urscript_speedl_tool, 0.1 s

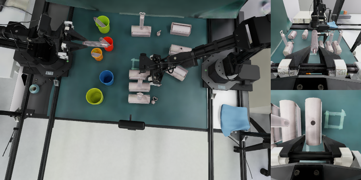R 72 847 260, -44 90 2, 3 0 100, 45. L -205 641 331, 98 15 -9, -9 -1 -100, 19. Camera 901, 1 98 20, 100 -1 0

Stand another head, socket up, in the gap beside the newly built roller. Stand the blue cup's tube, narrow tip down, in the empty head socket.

speedl(in_tool([-0.005, -0.001, -0.002, 0.00, 0.00, 0.00]), a=5) # right
rq_move(255) # right
speedl(in_tool([0.000, 0.000, 0.000, 0.00, 0.00, 0.00]), a=5) # left
rq_move(255) # left
